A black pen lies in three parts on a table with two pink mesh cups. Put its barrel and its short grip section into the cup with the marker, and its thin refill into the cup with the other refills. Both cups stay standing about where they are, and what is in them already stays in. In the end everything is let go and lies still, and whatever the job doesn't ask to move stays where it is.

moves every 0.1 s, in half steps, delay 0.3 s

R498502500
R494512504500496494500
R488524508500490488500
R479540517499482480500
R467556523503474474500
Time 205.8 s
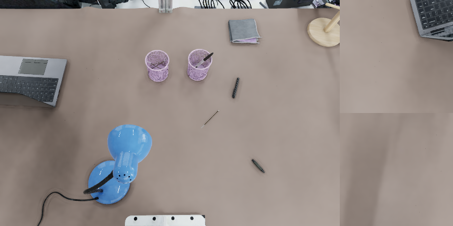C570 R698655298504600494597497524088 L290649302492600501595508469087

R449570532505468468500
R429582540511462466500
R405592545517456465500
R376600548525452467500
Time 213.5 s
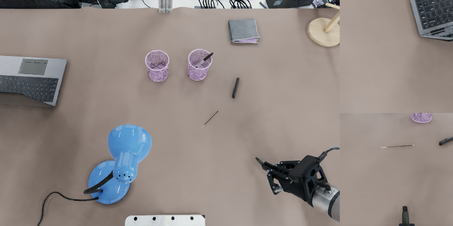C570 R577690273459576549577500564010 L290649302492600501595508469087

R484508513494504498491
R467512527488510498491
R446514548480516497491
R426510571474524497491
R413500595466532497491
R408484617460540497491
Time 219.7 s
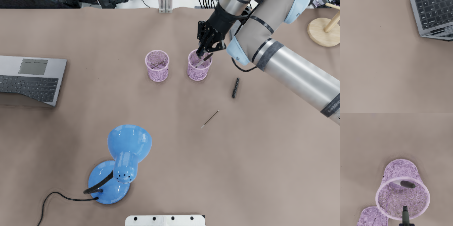C570 R523668365464591478551500414010 L290649302492600501595508469087

R496532496
R496530496
R496530496
R496528498
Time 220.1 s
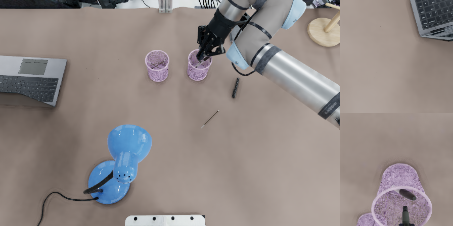C570 R524673365464591478551500414010 L290649302492600501595508469087

R496526498
R496524498
R496522496
R496522496
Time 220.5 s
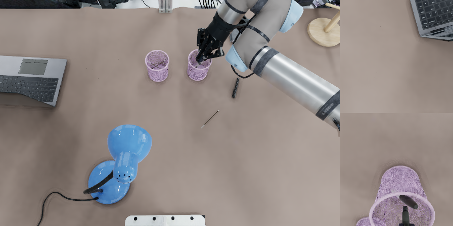C570 R524676365464591478551500414010 L290649302492600501595508469087

R496520496
R496518496
R496516496
R496516496
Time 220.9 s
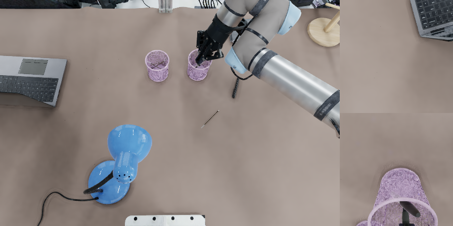C570 R524679365464591478551500414010 L290649302492600501595508469087

R496512496
R496512498
R496512498
R496510498
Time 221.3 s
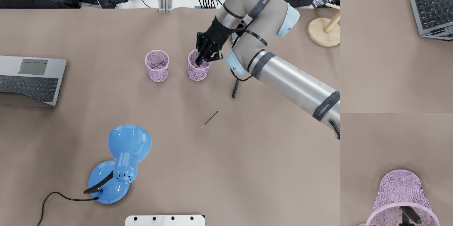C570 R524681365464591478551500414010 L290649302492600501595508469087

R496510496
R496510496
R496510496
R496510496
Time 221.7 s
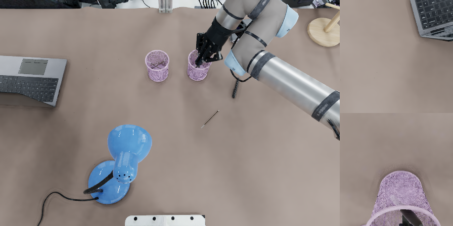C570 R524682365464591478551500414010 L290649302492600501595508469087

R496510496
R496510496
R496512496
R496510498
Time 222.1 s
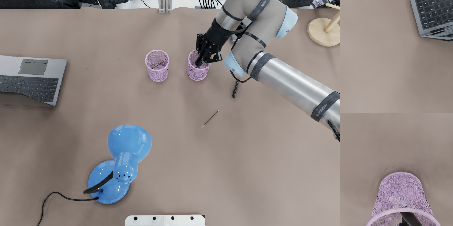C570 R524683365464591478551500414010 L290649302492600501595508469087

R496508498
R496506498
R496504496
R496504496
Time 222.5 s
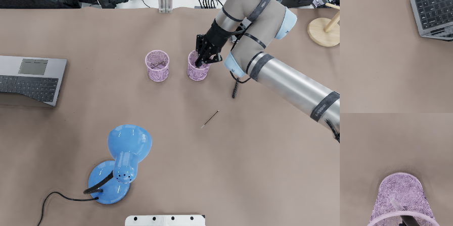C570 R524684365464591478551500414010 L290649302492600501595508469087

R496502496
R498502498
hold
hold
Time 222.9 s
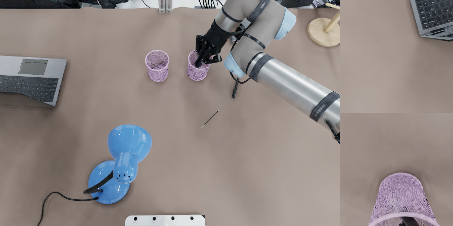C570 R523684365464591478551500414010 L290649302492600501595508469087

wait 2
R502500500500502500514
R500500500500502500507
R500500500500502500507
R502500500500500500507
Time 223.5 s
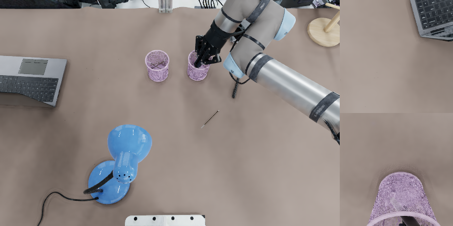C570 R523684365464591478551500414010 L290649302492600501595508469087

hold
hold
hold
hold
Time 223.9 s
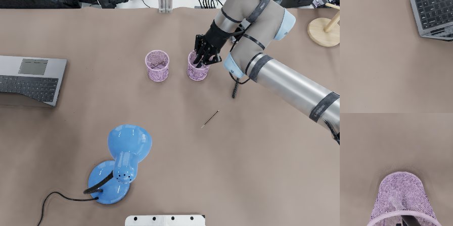C570 R523684365464591479550500414017 L290649302492600501595508469087

hold
hold
hold
R500488500
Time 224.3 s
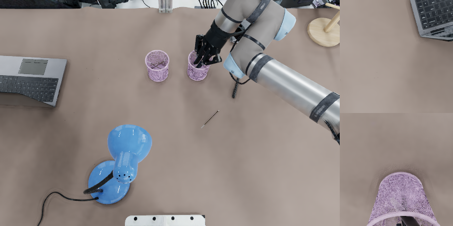C570 R523684365464591479551500414017 L290649302492600501595508469087

R500478500
R500466500
R500458502
R502454502
R502454502
